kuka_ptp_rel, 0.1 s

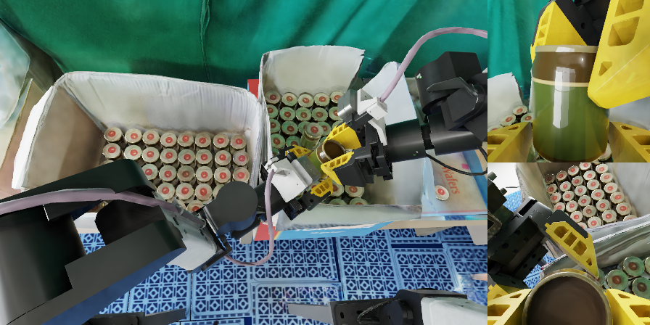R joints -4 80 58 -60 -52 -68, 261 -163 500, 15 78 -61, 94 -30 -16, 47. L joints -59 120 40 82 0 3, 257 -147 461, 51 -86 5, -85 -52 -6, 54. Camera 53 5 888, 46 -5 -89, -5 -100 3

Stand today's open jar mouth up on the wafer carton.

R: GRIP(40.4)
L: PTP_REL {A1 0.15, A2 0.00, A3 0.00, A4 0.02, A5 0.38, A6 -0.01}
L: GRIP(79.8)
